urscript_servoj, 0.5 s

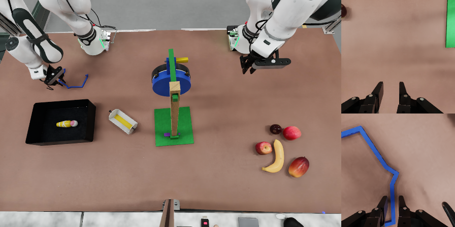R joints -10 6 -19 -167 13 172 -100, 276 -705 19, 0 -1 -100, 85 -52 0, 22. L joints -22 -23 -2 -137 -1 114 -23, 395 363 316, -1 0 -100, 1 -100 0, 29. Camera 819 26 939, -33 -2 -94, 0 100 -2
servoj([-0.1717, 0.0967, -0.3400, -2.9165, 0.2342, 3.0064, -1.7413]) # right
rq_move(192) # right
servoj([-0.3772, -0.3996, -0.0330, -2.3916, -0.0126, 1.9922, -0.4058]) # left
rq_move(172) # left

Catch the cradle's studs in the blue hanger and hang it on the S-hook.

servoj([-0.1645, 0.1032, -0.3414, -2.9101, 0.2491, 2.9965, -1.7514]) # right
rq_move(190) # right
rq_move(174) # left
